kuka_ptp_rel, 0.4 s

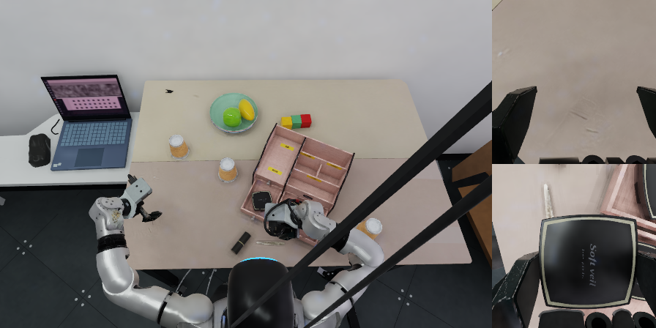R joints -74 -65 51 -25 31 66 61, 258 -93 85, 5 32 -95, 99 -13 1, 67. L joints -71 86 -59 38 -42 20 -76, 321 302 118, 39 -44 -81, -75 -67 0, 81. Camera -5 36 977, 47 -2 -88, -2 -100 2

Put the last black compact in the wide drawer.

R: PTP_REL {A1 9.40, A2 -8.00, A3 -7.16, A4 4.89, A5 -2.06, A6 -5.12, A7 3.08}
R: GRIP(53.0)
L: GRIP(81.8)
